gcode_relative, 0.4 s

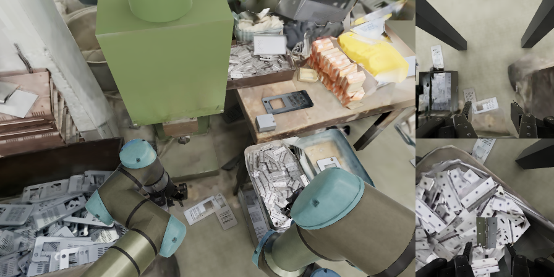R 302 -386 315, 20 13 -97, -63 78 -2, 46. L 346 52 524, -12 -13 -98, 0 99 -14, 55. Camera 63 3 1358, 51 -13 -85, -24 -97 0

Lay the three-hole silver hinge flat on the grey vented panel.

T1 G91 G1 X-0.3 Y-2.9 Z-27.1 A-13.2 B15.9 C-2.2 S45.3
